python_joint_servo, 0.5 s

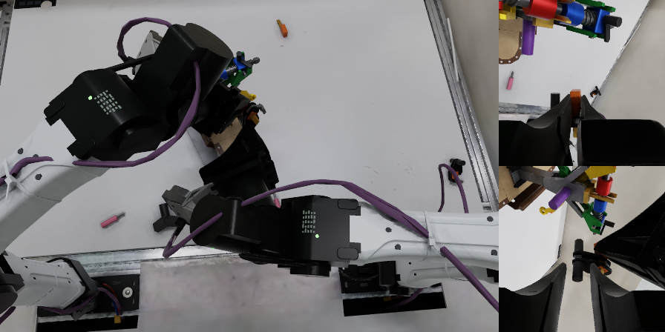R joints 81 76 65 -31 56 -58, 205 -35 272, 89 27 -38, 33 19 92, 27. L joints -54 91 100 -59 -17 -93, 258 -24 292, 60 -33 -73, 48 -58 66, 11. Camera -30 -28 804, 33 -1 -94, -7 -100 -1
right.servo_j([1.406, 1.320, 1.126, -0.548, 0.980, -1.006])
right.gripper.move(0.027)
left.servo_j([-0.935, 1.592, 1.748, -1.023, -0.294, -1.619])
left.gripper.move(0.011)

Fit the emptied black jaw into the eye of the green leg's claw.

right.servo_j([1.408, 1.306, 1.116, -0.550, 0.980, -1.005])
right.gripper.move(0.023)
left.servo_j([-0.935, 1.592, 1.750, -1.023, -0.294, -1.619])
left.gripper.move(0.000)
